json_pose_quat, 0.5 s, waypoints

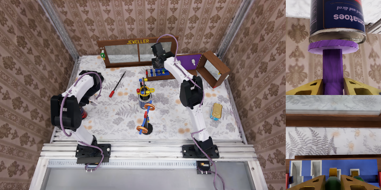R 550 -84 129, 58 4 -81, 9 -100 1, 14. L 240 402 162, -17 75 -64, -98 -22 1, 20. Camera -172 -22 947, 50 4 -86, 2 -100 -4
{"right": {"position": [0.550, -0.084, 0.129], "rotation": [0.008, -0.951, -0.046, -0.304], "gripper": 0.014}, "left": {"position": [0.240, 0.402, 0.162], "rotation": [0.261, -0.707, 0.568, 0.332], "gripper": 0.020}}

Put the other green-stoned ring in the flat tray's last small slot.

{"right": {"position": [0.544, -0.090, 0.106], "rotation": [0.001, -0.961, -0.045, -0.272], "gripper": 0.000}, "left": {"position": [0.232, 0.411, 0.177], "rotation": [0.278, -0.696, 0.562, 0.349], "gripper": 0.000}}
